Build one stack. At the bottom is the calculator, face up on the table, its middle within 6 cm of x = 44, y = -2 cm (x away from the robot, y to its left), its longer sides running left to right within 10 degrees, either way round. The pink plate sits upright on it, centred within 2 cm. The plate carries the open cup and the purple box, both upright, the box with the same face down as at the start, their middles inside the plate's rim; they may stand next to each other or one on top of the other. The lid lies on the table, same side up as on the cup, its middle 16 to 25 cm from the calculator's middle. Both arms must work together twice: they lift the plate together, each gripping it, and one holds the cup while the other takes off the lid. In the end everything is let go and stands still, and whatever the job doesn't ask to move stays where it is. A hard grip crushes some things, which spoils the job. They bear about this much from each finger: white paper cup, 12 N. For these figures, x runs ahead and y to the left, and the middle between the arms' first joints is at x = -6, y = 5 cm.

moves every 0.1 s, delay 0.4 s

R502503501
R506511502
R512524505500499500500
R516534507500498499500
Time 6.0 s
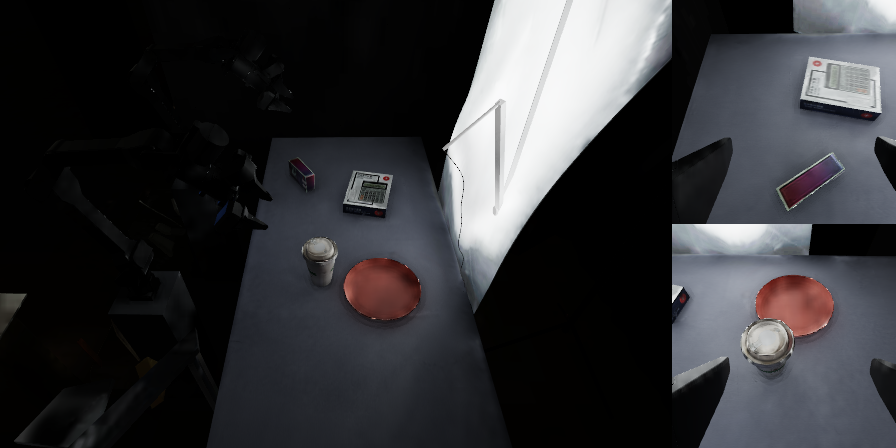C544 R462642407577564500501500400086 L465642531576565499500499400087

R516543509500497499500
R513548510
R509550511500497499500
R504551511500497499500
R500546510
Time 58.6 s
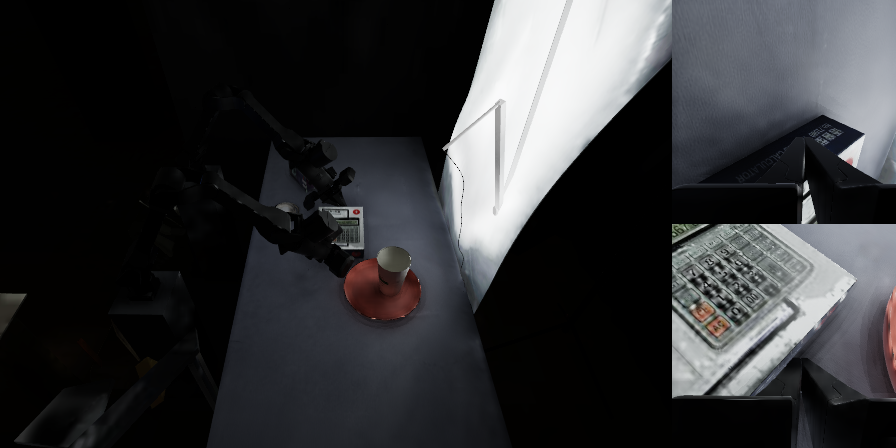C544 R502706433558571539564489424000 L506703482564574478576434499001

R499498505501499500506 L498502496500501501505
R500498504501499500506 L498500495499501500505
R500498505501498500506 L498500495499502500505
R500498506501498499506 L498501495499502500505
R499499505500499500506 L499501495499501501505
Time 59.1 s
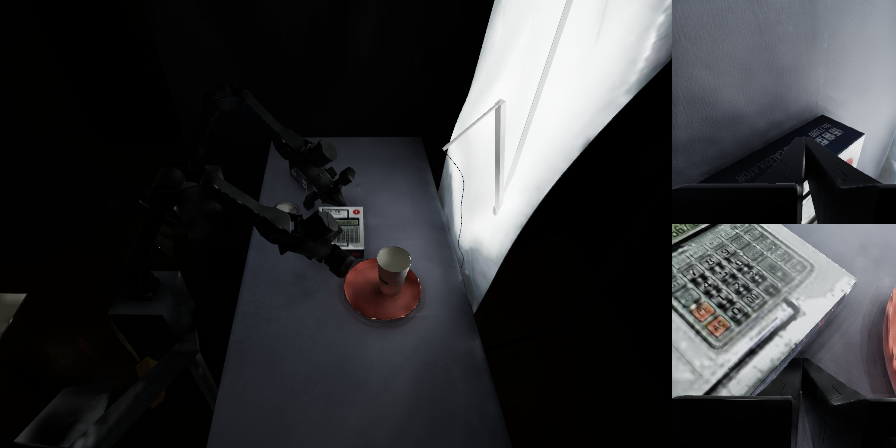C544 R502706432558571539564489424000 L506703482564574478576435499001

R499498504500499500506 L498501495500501501505
R499498505501498500506 L499501496500501500505
R499499506501498500506 L498501495499501500505
R500498505501499499506 L499500496499501500505
R499499505501499500505 L498501495499502500505
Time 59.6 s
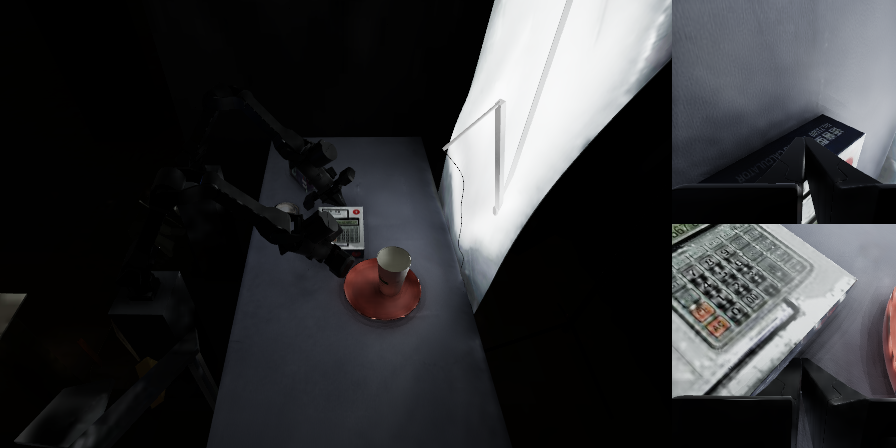C544 R502706432558571539564489424000 L506703482564574478576435499001

R499498505500499500506 L498501496499502500505
R500498505500498500506 L498500495499501501505
R500498505501498499506 L498502495500501501505
R500498505501499499506 L499500496500501500505
R499498505501499500506 L499500495499501500505
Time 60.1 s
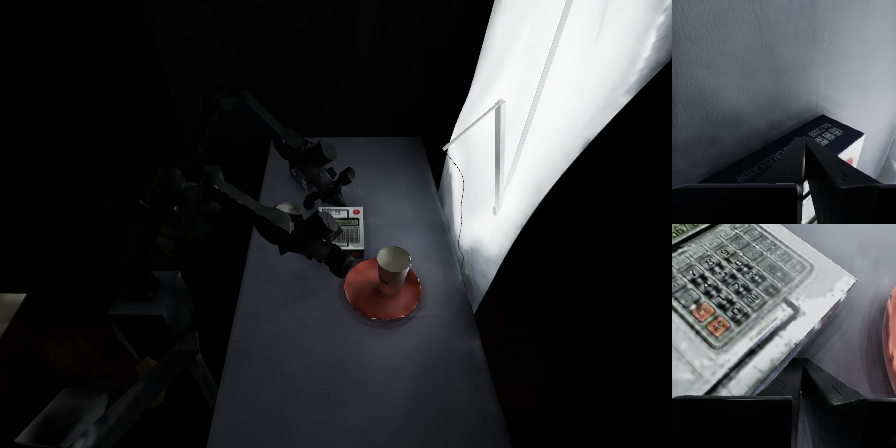C544 R502706432558571539564489424000 L506703482564574478575434499001

R499498505501498500506 L498501495499501500505
R499498505501498500506 L498501495499501500505
R499499505500499500506 L498502495500502501505
R500498505500499500506 L498501495500502501505
R500498505501498500506 L499500495499501500505
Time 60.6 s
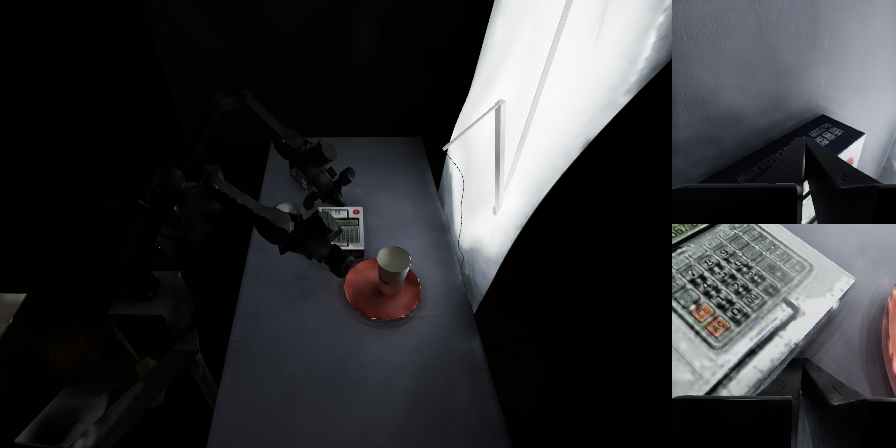C544 R502706432559571539564489424000 L506703482564574478576435499001

R500498505501498500506 L499501496499501500505
R499499505501499499506 L498501495499501500505
R499498506501499499506 L498501495499501500505
R499498505501498500506 L498501495499502501505
R499498505500498500506 L498501495499502501505
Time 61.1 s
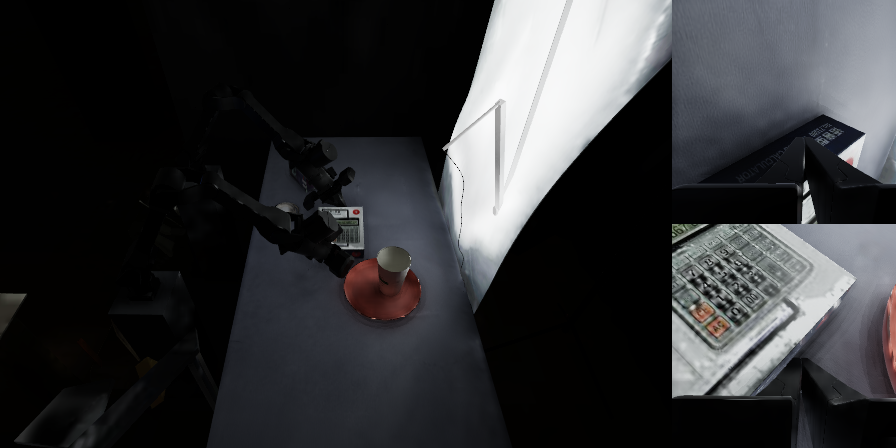C544 R502706432558571539564490424000 L506703482564574478576435499001

R499499506500498500506 L499500496500501500505
R499499505501499500506 L499501496500501500505
R500497505501499500506 L498501495499501500505
R500498505501499500506 L499500495499501500505
R500498505501498499506 L498501495499501501505
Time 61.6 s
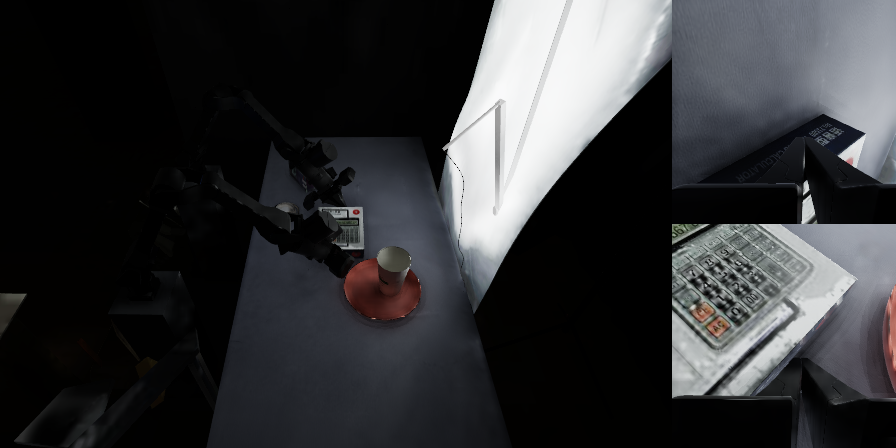C544 R502706432558571539564489424000 L506703482564574478576435499001

R499498506501498499506 L499500495499502500505
R499498505501498500506 L498501496500501500505
R499499505501499500506 L498501495500501501505
R499498505500499500506 L498502496499501501505
R499498505501499500506 L499501496499502500505
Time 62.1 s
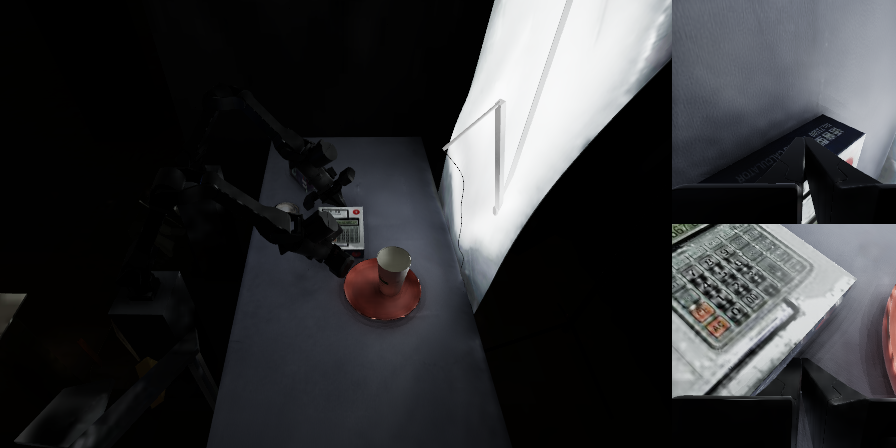C544 R502706432558571539564489424000 L506703482564574478576435499001

R500498505501498500506 L499500495499501500505
R500498505501498500506 L498502495500501501505
R500498505500498499506 L499501496499501500505
R500498505500499499505 L499500496499501500505
R499499505501499500506 L498502496500501500505
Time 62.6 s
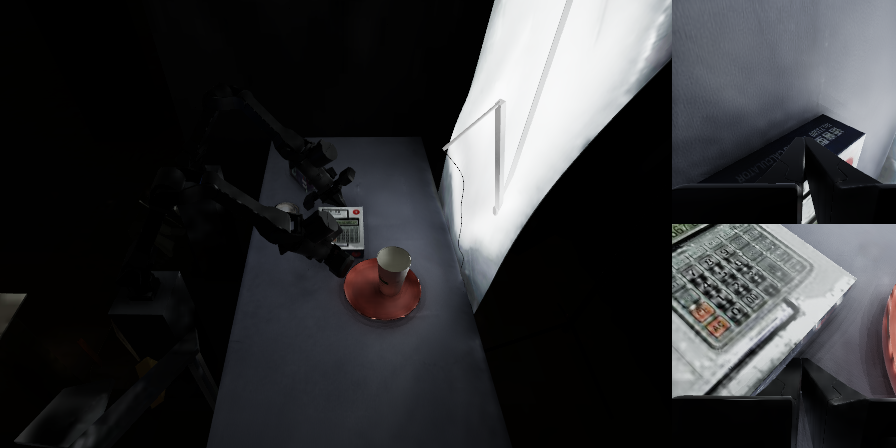C544 R502706432558571539564489424000 L506703482564574478576435499001

R499499505501498500506 L498501495500502500505
R499499505501498500506 L498501495499502501505
R499498505501499500506 L498501496499501501505
R499498505500499500506 L499500496499501500505
R499498506500498500506 L499500495499501500505
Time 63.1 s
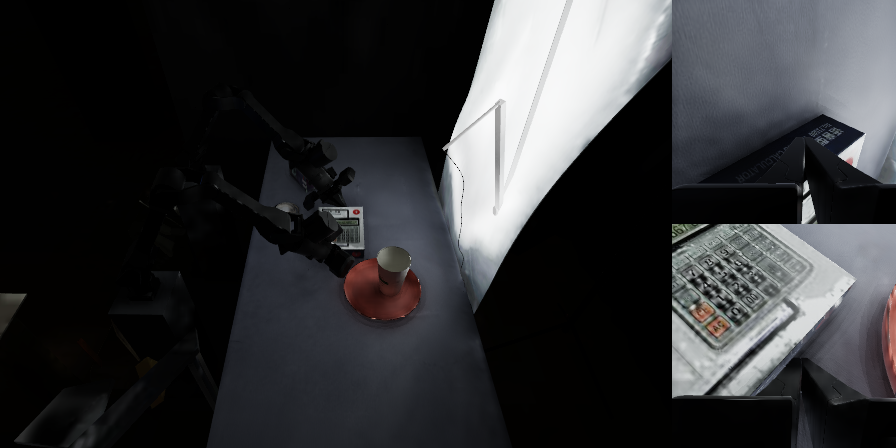C544 R502706432559571539564489424000 L506703482564574478575434499001

R499498505501498500506 L498501495500501500505
R500498505501499500506 L498501496500501500505
R499498505501498500506 L498501495499501501505
R499498505501498499506 L498501495499502501505
R499499506501499499506 L499501496500502500505
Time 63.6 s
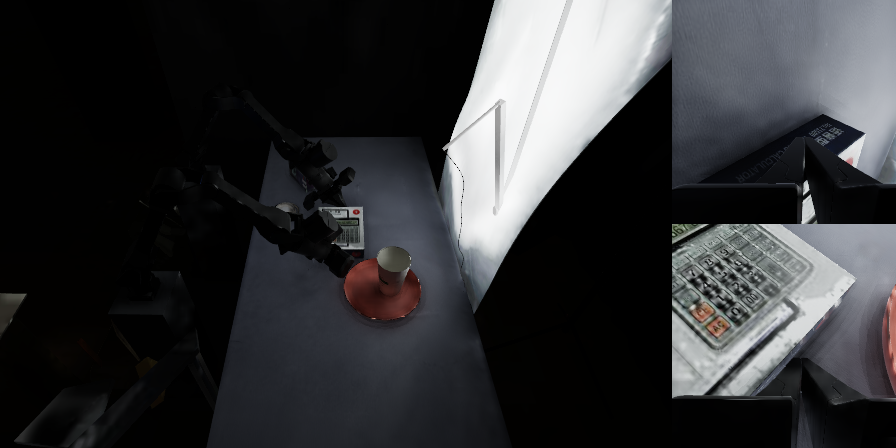C544 R502706432558571539564489424000 L506703482564574478576435499001

R500499505501499500506 L498501495499501500505
R500498505501498500506 L498501495499501500505
R500497505500498500506 L498501495500501500505
R499498505500499500506 L498501495500501501505
R500497505501499499506 L499500496499501501505
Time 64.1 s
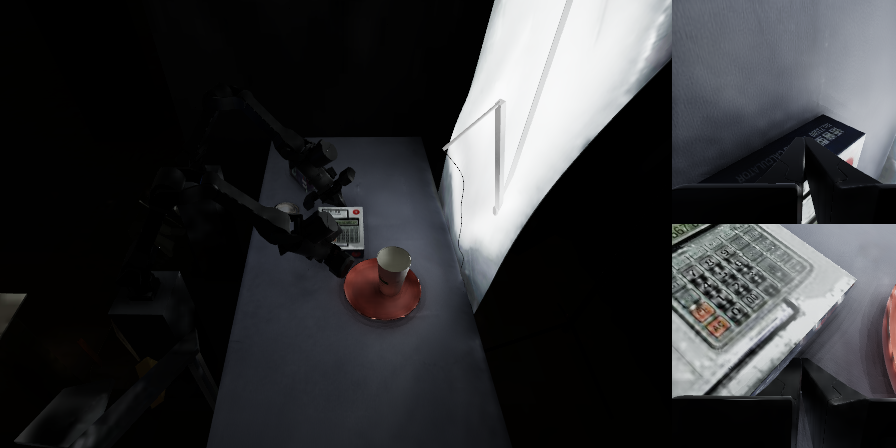C544 R502706432559571539564489424000 L506703482564574478576435499001

R500498506501498499506 L499500496499501500505
R499499505501498500506 L498501495499502500505
R499496500500498500506 L499498501499502500505
R498494494500499500506 L499496506499501500505
R499493492501499500506 L499496508499501500505
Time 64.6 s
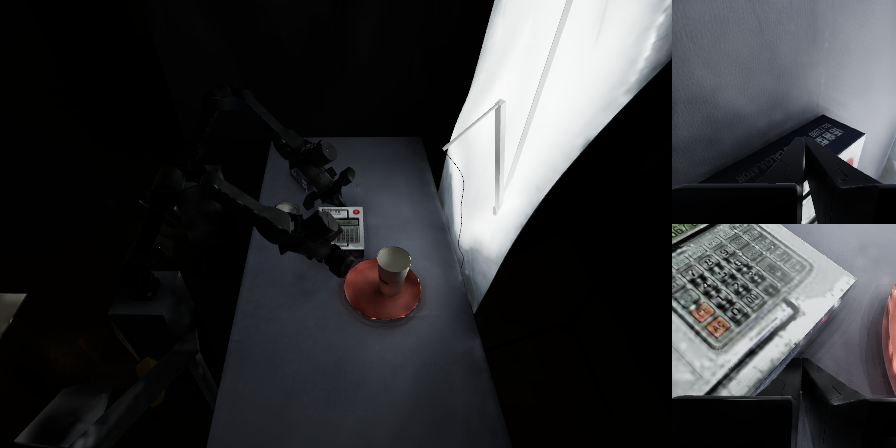C544 R502706432558571539564489424000 L506703482564574479576435499001

R500492494501500499512 L499492506500500500512
R500492496500500500512 L500488505501500500512
R501491499 L500485504500500500505
R501492498 L500486502
R500493498 L500488503
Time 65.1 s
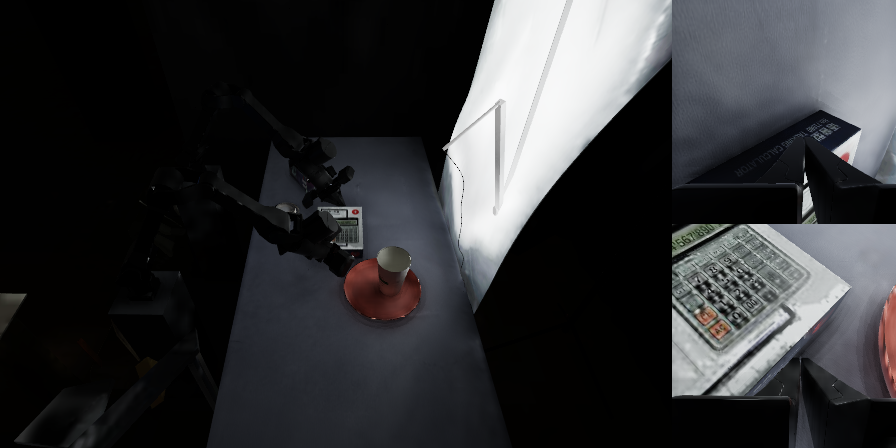C544 R501704432557571542566491425005 L505702482563574475576435499004

R500493498 L501488503
R500495498 L501490502
R500495499500500499510 L500491501500500500511
R500495498500500500510 L500492501500500500511
R500494499500500500506 L500492502500499500505
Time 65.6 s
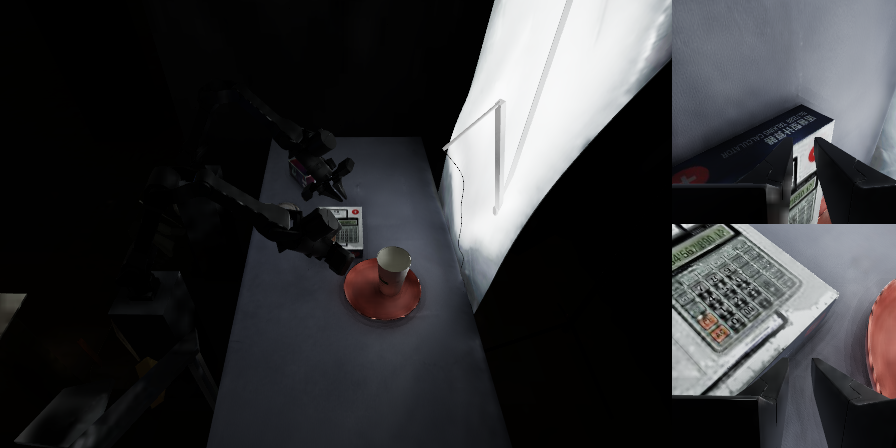C544 R501701431557571542566491425014 L505696483563574475576435498013

R501495498 L501493502
R501496499 L501493502
R501497498 L500494502
R500496498 L500495502
R500496499 L501494501
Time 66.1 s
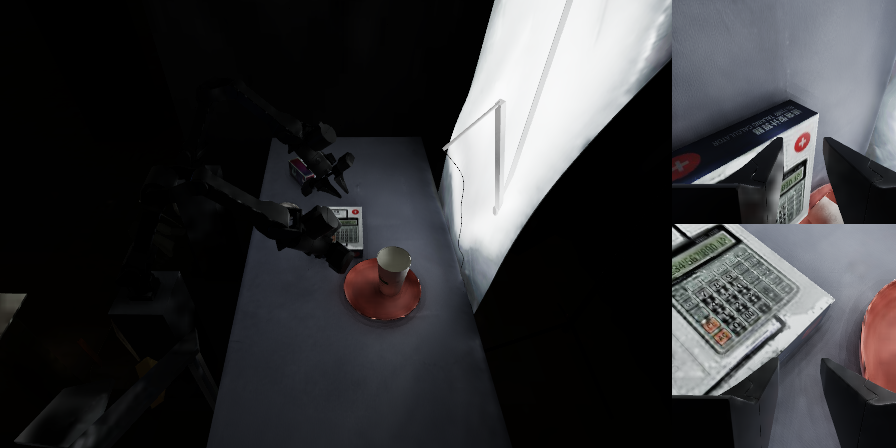C544 R501699431557571542566491425025 L505691483563574475576435498024

R501496499 L501496502
R501497499 L500496502
R500497499 L500495503
R500496499 L500496502
R500497499 L501495502
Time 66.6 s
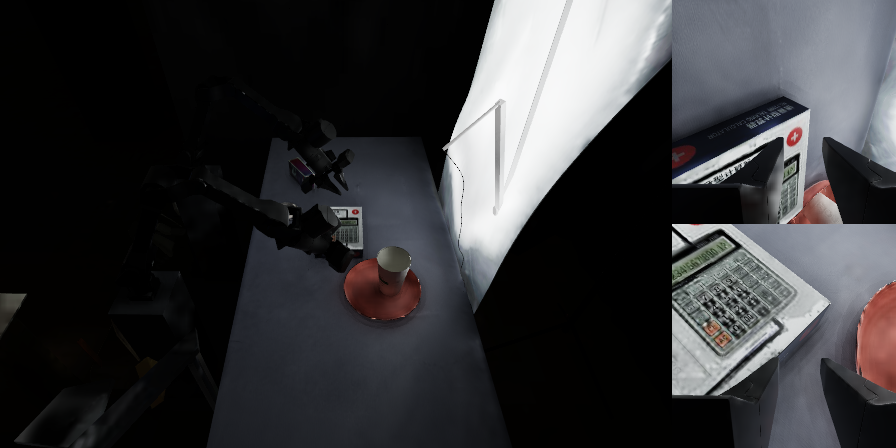C544 R501698430557571542566491425025 L505689484563574475576435498023

R501497499 L501496501
R501497499 L500495502
R501496498 L500495502
R501497499 L500497501
L501498501
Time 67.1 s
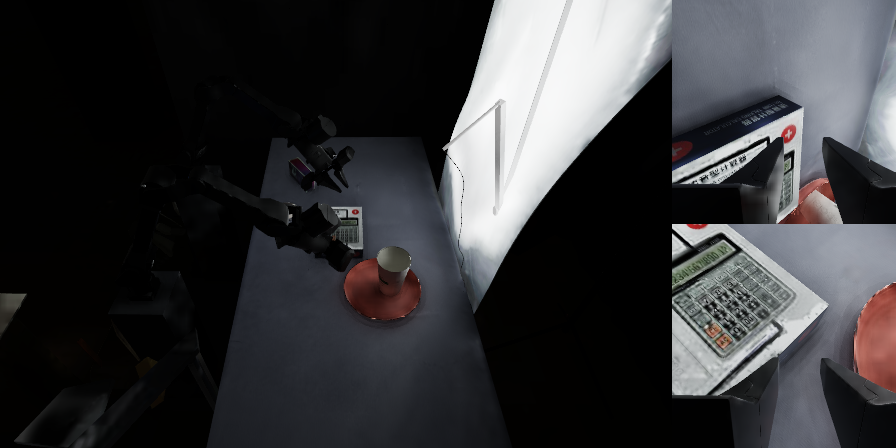C544 R501697430557571542566491425025 L505687484563574475576435499023

hold
hold
hold
hold
hold
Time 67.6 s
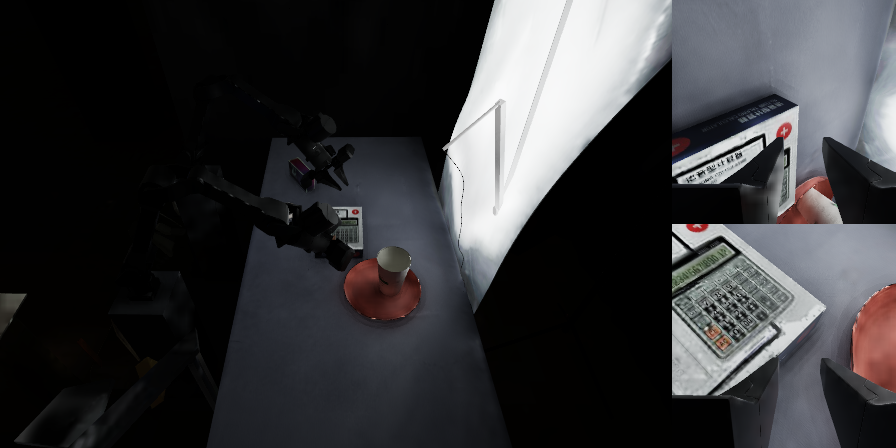C544 R501696430557571542566491425025 L505685484563574476576435499023

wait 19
R501500497500502501500
R506500488502507503500
R513499476506514507500
R517500464509521511500
R519500455511526513500
R518500448512530514500
R516501444514532515500
R513501443514533514500
R508503445513532513500
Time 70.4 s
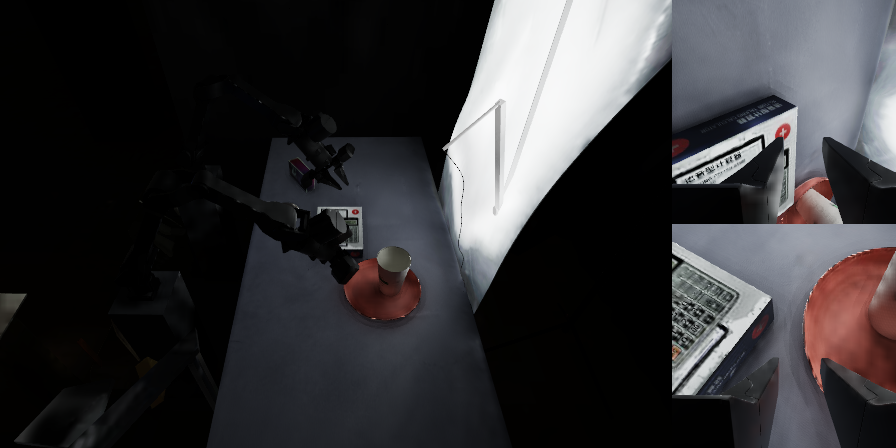C544 R507695419558574535548504412025 L505685485563574476576435499023

R504502449512530512500
R501500456510525509500
R499500466508519507500
R499501479505512504500
R500501493502505502500
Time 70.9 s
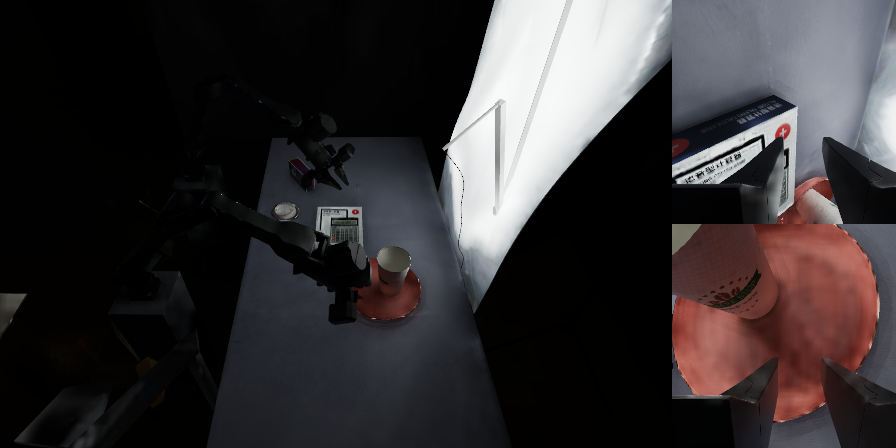C544 R513696391554581520491530405025 L505685485563574476576435499023

hold
hold
hold
hold
hold
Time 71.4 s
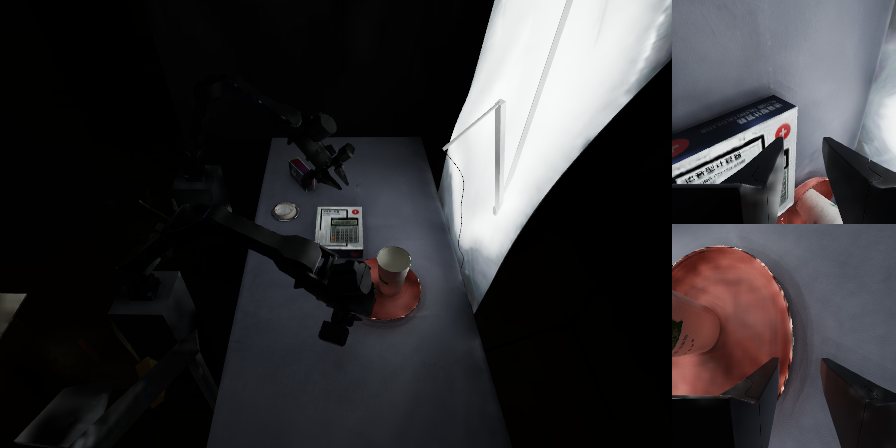C544 R513696380551584515466536413025 L505685485563574476576435499023

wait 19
R504505502
R507510503
R509511503
R509511503
R506508502
R506508501
R507510502
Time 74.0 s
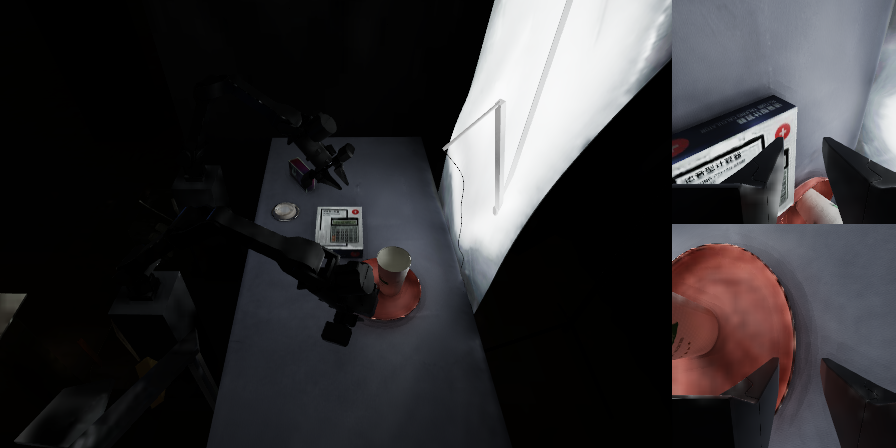C544 R514699381551585515466536413025 L505685485563574476576435499023

R508512501
R508513503
R506507502
R502503501500500500495
R501499500500500499495
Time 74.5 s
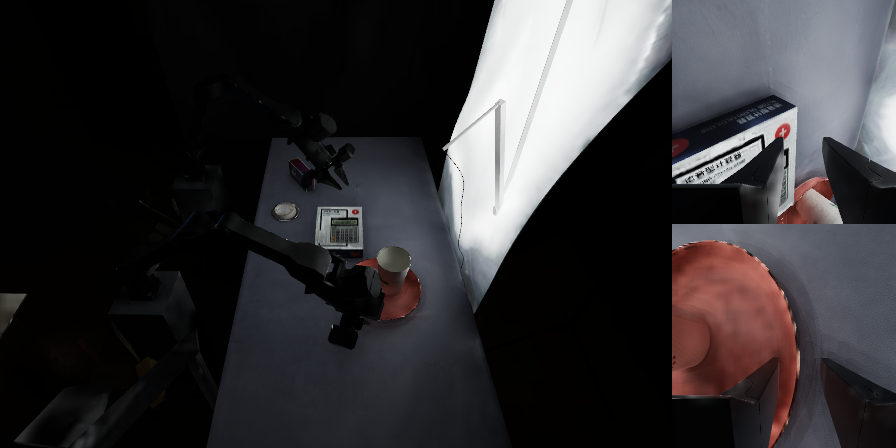C544 R518704382551585515466536413025 L505685485563574476576435499023

R501499500500500499490
R500500498500500500491
R500499499500500500493
R500500499500500500495
R500501500500500500495
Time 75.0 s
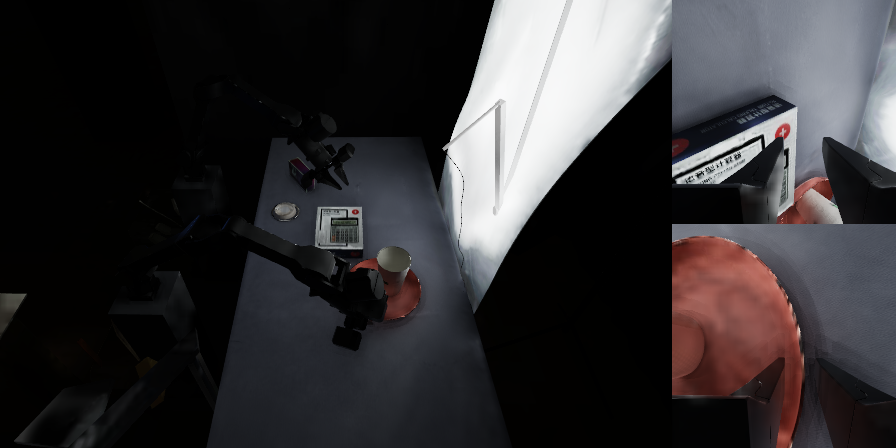C544 R520707383551584515467536413016 L505685485563574476576435499023

hold
hold
hold
R495500500500500500505 L497502495502503499500
R491500500 L494502489504506498500
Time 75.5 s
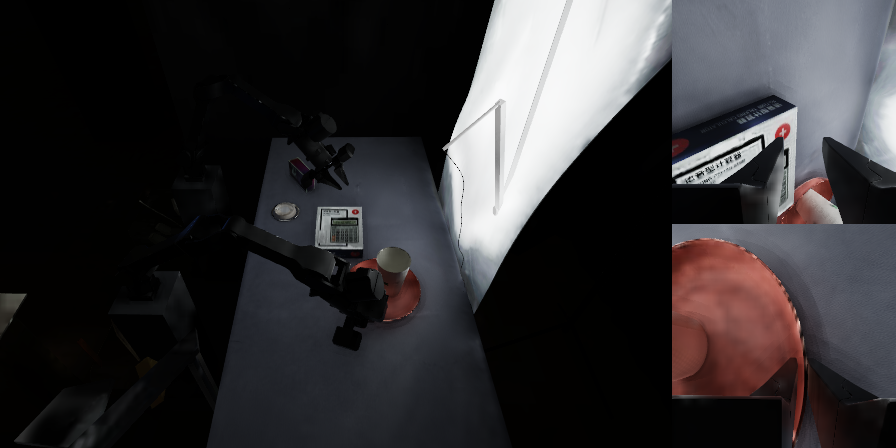C544 R520707383552584515467536413004 L505685485563574476576435499023

R489501499 L493502487505507498500
R489501499 L494501487505507497500
R492501499 L495501491503505498500
R492500500 L495501492503504498500
R490501500 L494500489504505497500
R489501500 L494500488505506497500
R489501499 L494501488505507497500
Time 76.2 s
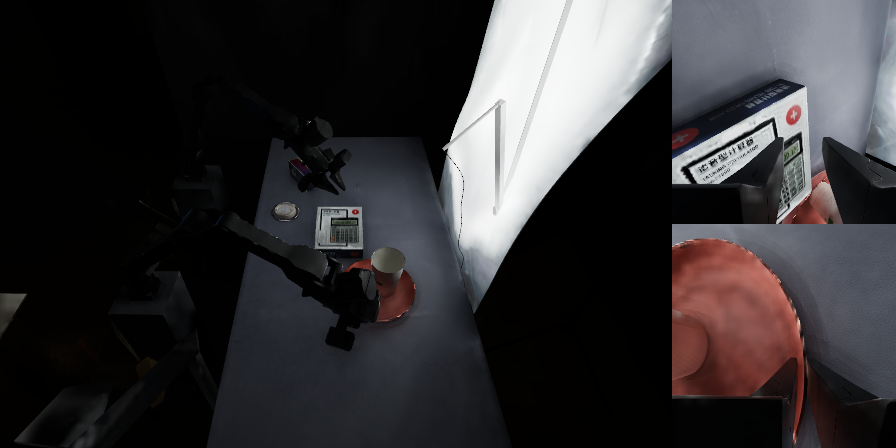C544 R516707382552584515466537413004 L502686479563573474573433487023

R492500499 L496501491503505498500
R492501499 L496501492503504498500
R490501500 L494501490504505498500
R488502500 L493501487504507497500
R489501500 L493501487504507497500
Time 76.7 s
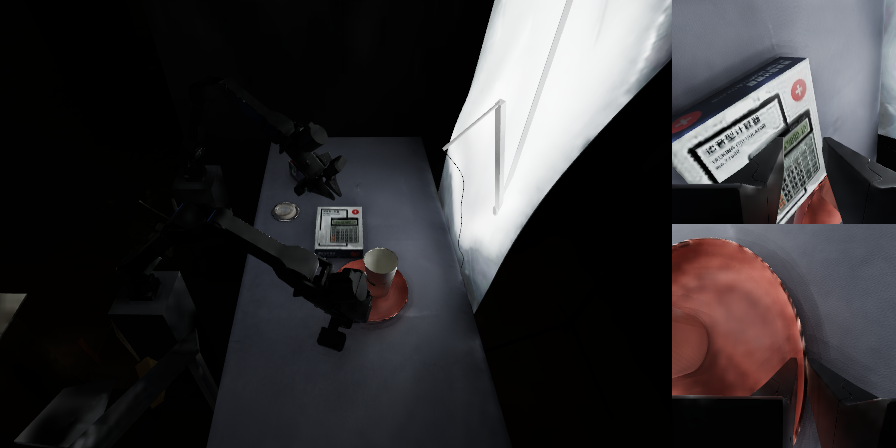C544 R511707382552584515466537413004 L499687474563573472568431475023

R493501500 L495501492503504498500
R493500500 L495501491503505498500
R490501500 L495500489504506498500
R488500500 L494501488505507497500
R488501499 L493501486505507497500
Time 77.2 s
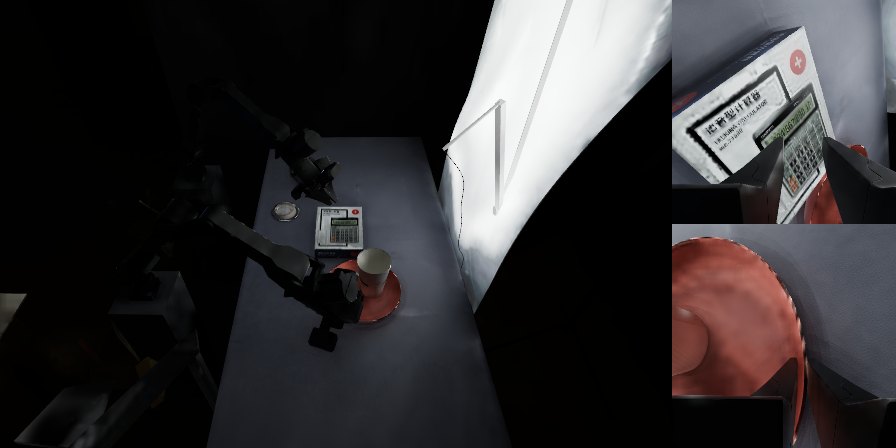C544 R506707382552584515466537413004 L496687468563572470563431465023

R493500499 L496501492503504498500
R493500500500500500505 L496501491503504498500
R490501500 L494502490504505498500
R488501500 L493501487504507497500
R488501499 L493502487504507497500
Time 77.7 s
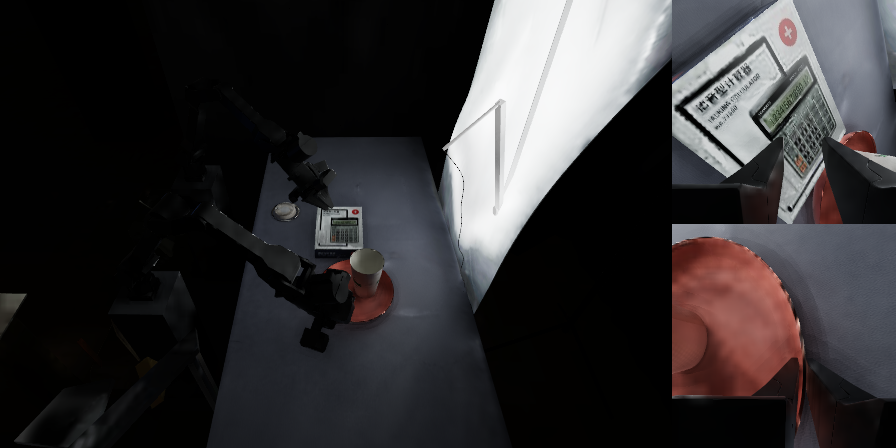C544 R502707382552584515466537413003 L494688463563571469556431454023

R492501499 L496501491503504498500
R492500500 L496502491504504499500
R490501500 L494501489504506498500
R489501499 L493502488505507497500
R489501499 L493502487505507497500
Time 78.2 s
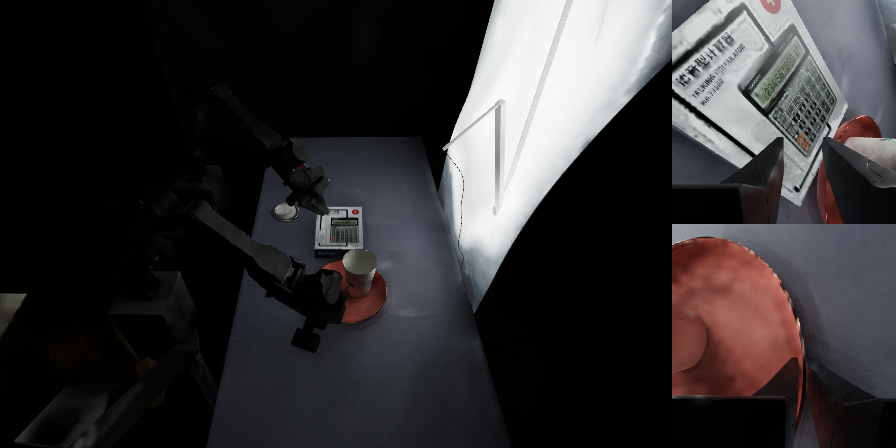C544 R497707381552584515466537413003 L491688457562571467548432444023

R492501499 L496501491503504498500
R492500500 L496501491503504498500
R490501501 L495503490504506498500
R490500500 L494504488504506497500
R489500499 L494503487504507497500
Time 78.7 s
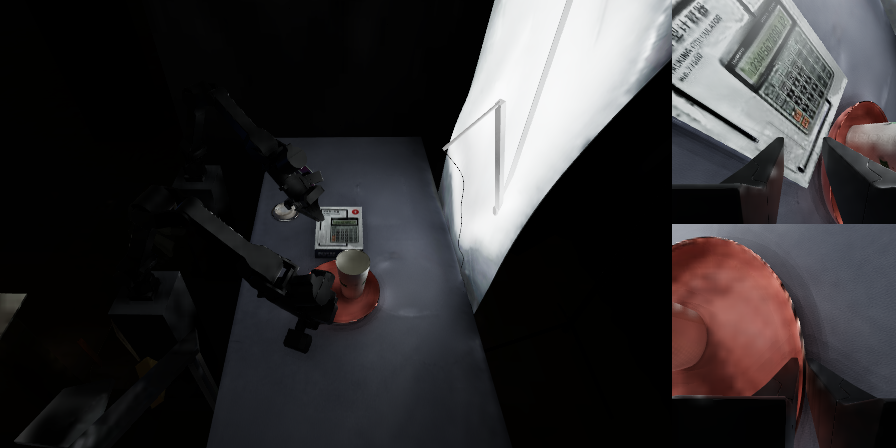C544 R493707381552584515466537413003 L488689452561571466539435435023

R492501500 L496503492503505498500
R492501500 L495503491503505498500
R491501500 L495504489504505498500
R489501499 L493505487505506498500
R489501500 L494504487505507497500
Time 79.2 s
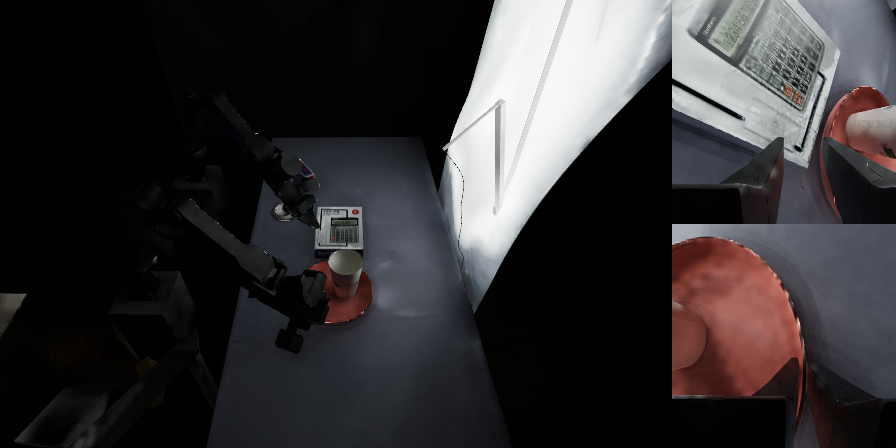C544 R488707381552584515466537413003 L485691446561571464530438428023

R491500500 L495503490503505498500
R491501499 L496503492503504498500
R492501499 L496502491503504498500
R491501500 L496503490503505498500
R492501500 L496502490503505498500
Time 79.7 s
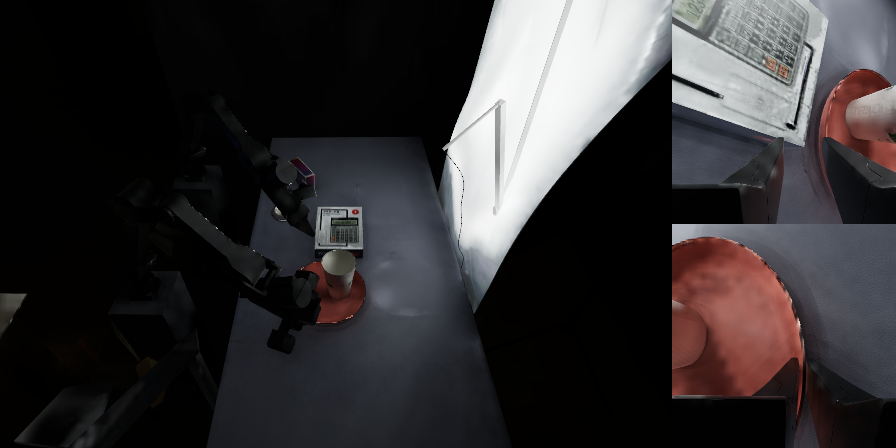C544 R484706381552584515466537413003 L482693441559571463520442421023

R493500500 L496502492503504498500
R494500500 L496502493502503498500
R495501500 L497501494501503499500
R496500500 L498501495501503499500
R495501500 L497501494502503499500
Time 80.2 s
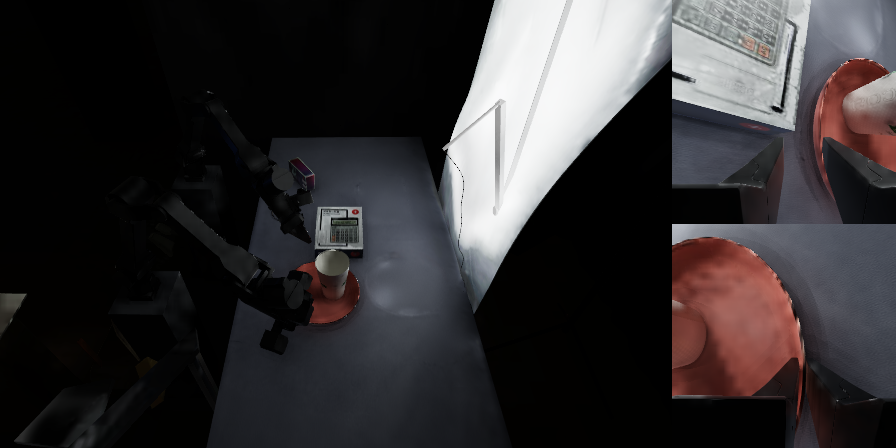C544 R480706381552584515466537413003 L480695437558571462512446417023

R495501500 L497502495502502499500
R496500500 L498501495502502499500
R496500500 L499502497
R496501500 L498501496501502499500
R496501500 L498501496501502499500
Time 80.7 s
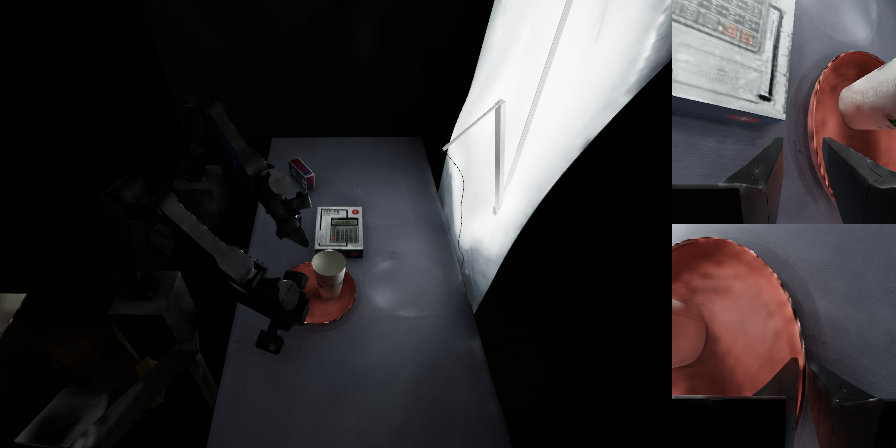C544 R477706381552584515466537413003 L478696434558571461506448415023

R497501500 L498502497502502499500
R496501500 L498502496501502499500
R496501500 L498501496501502499500
R496500500 L498501496501502499500
R496500500 L498501496502502499500
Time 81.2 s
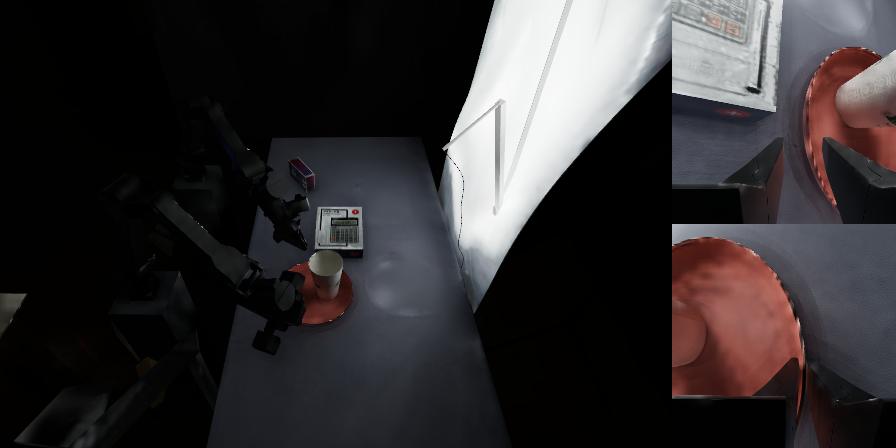C544 R476706380552584515466537413003 L477696432558571460503450413023

R496500500 L498501496502502499500
R498500500 L499501497
hold
hold
hold
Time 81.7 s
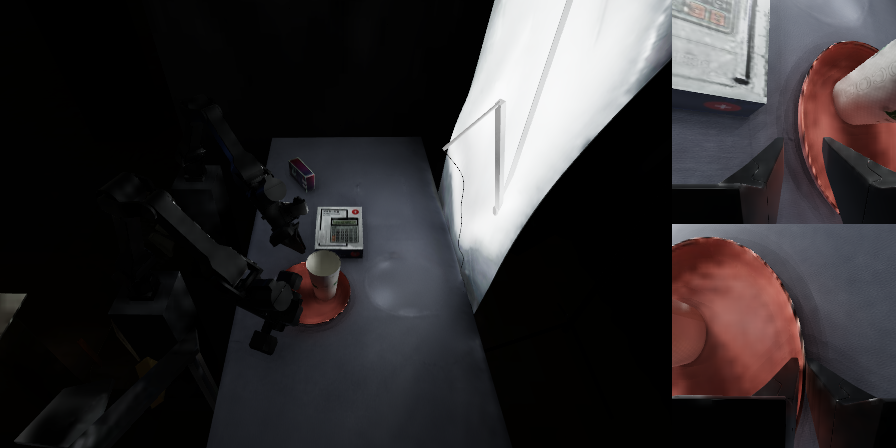C544 R474706380552584515466537413003 L476697430557572460499452412023

hold
hold
hold
hold
L501498501
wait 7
L504504497
L508507495
L512508495
L511508495
L507505496
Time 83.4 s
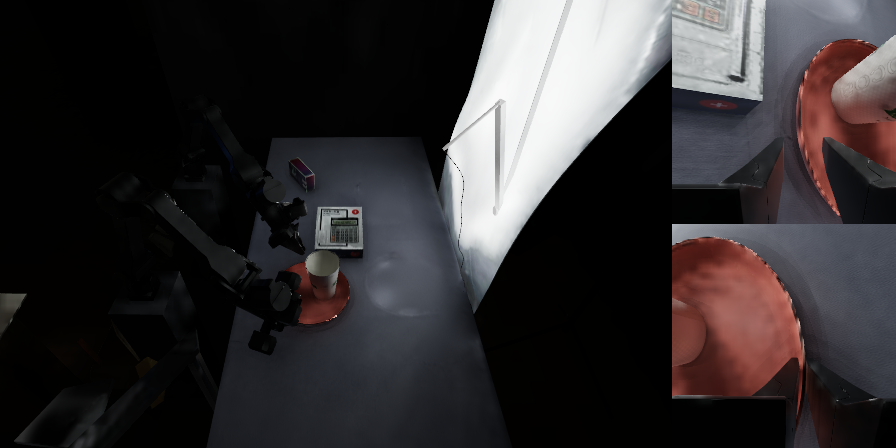C544 R474706380552584515467537413003 L476698429557572460498453412023

L506505497
L506506495
L507506496
L506506496
L506505497
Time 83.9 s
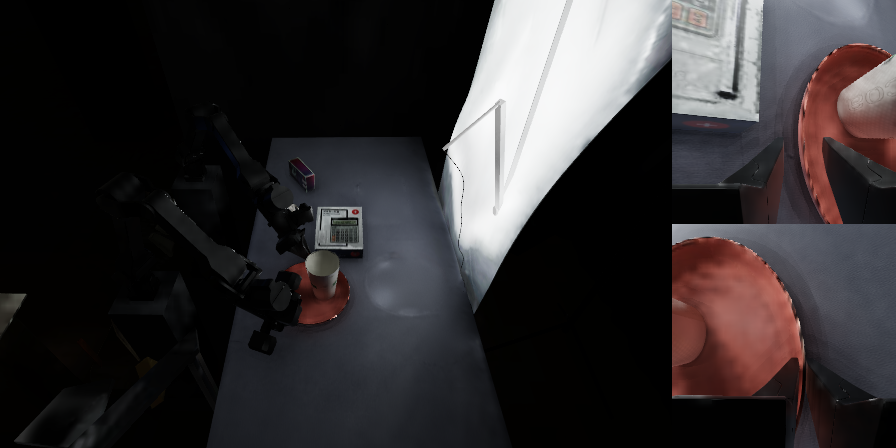C544 R474706380552584515467537413003 L480701427557572460498453412023

L505505497
L504504497
L503502497
L502502499500501500495
L501501500500501500495
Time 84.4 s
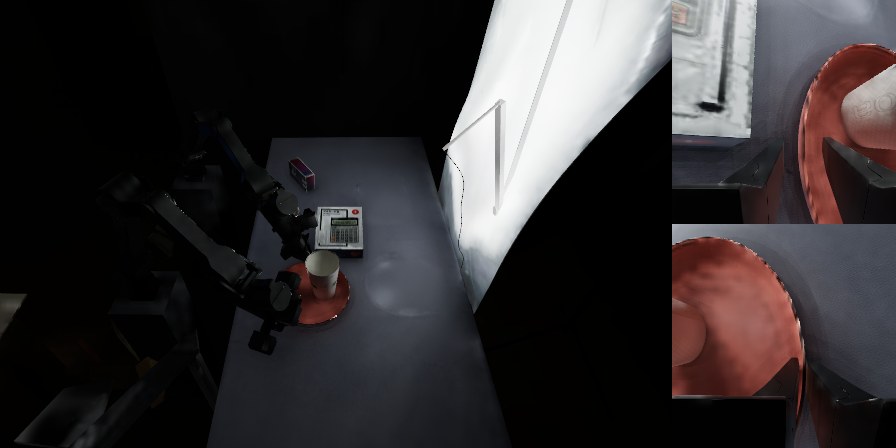C544 R474706380552584515467537413003 L483704425557572460498453412023

L501501500500500500490
L500502500500499501492
L500500500500500500493
L500500500500500500495
L500499500500500500495
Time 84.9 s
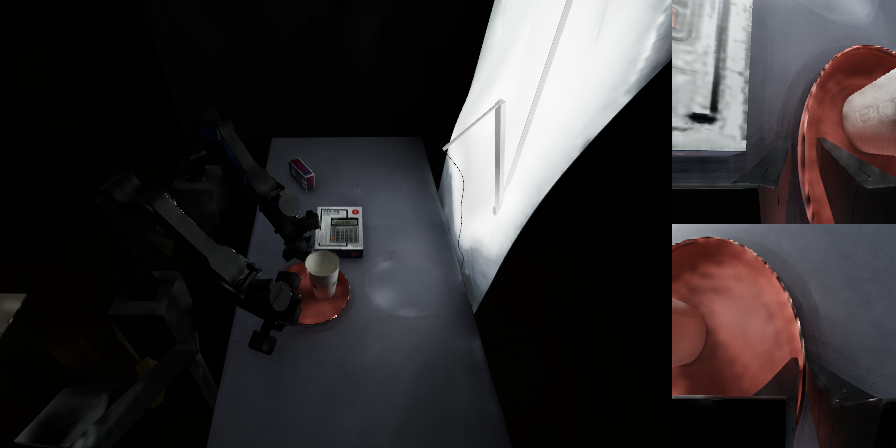C544 R474706380552584515467537413003 L484705425557572460497453412015

hold
hold
hold
R499495500 L500495500500500500505
R500490499 L500490500
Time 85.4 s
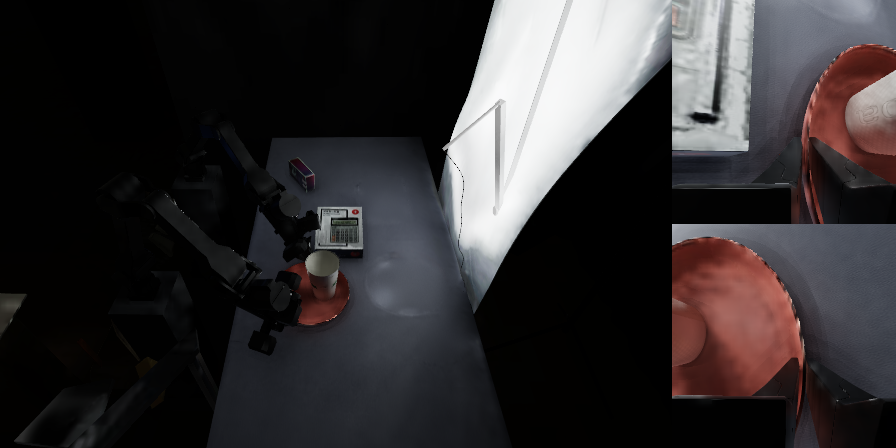C544 R474706380552584515466537413003 L484705425557572460497453412003

R500488500 L500487500
R501487499 L500485500
R501491500 L501489500
R500496500 L500496499
hold
hold
